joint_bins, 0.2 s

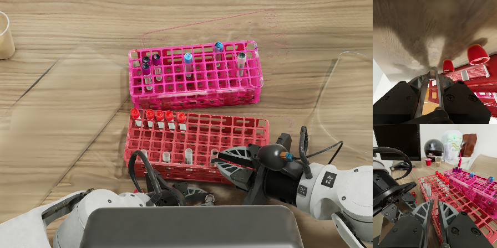R joints -112 -47 77 -120 19 15 33, 331 -44 92, 46 79 -41, 86 -50 -1, 11. L joints 84 -43 -32 -120 150 -32 -1, 281 -34 14, 37 -66 -65, 87 49 0, 15. Camera 6 -4 859, 45 1 -89, 0 -100 -1

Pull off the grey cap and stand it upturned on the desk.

128 128 127 129 127 127 128 0 128 128 128 128 128 128 128 0
